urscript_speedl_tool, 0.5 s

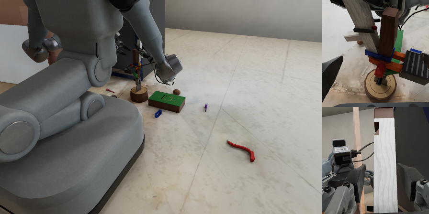R -155 366 1299, -70 -49 53, 49 21 85, 45. L -219 410 1271, 84 52 -14, -15 -2 -99, 101. Camera 755, 0 56 83, 100 0 0

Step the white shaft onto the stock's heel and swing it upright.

speedl(in_tool([0.002, 0.002, -0.019, 0.01, 0.00, -0.01]), a=5) # right
rq_move(116) # right
speedl(in_tool([0.000, 0.000, 0.000, 0.00, 0.00, 0.00]), a=5) # left
rq_move(0) # left
